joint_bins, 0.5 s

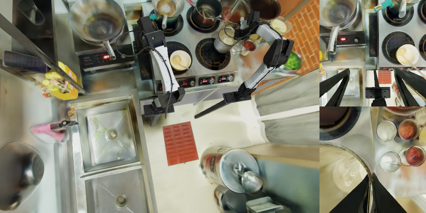R joints -8 107 81 -41 0 -2, 435 -359 439, 40 -5 -92, -11 -99 0, 7. L joints 13 77 98 -83 5 11, 278 345 644, 45 1 -89, 1 -100 0, 98. Camera -212 437 1382, 21 -14 -97, -18 -98 10

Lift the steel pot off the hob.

128 128 144 112 127 129 0 128 128 128 128 128 128 255
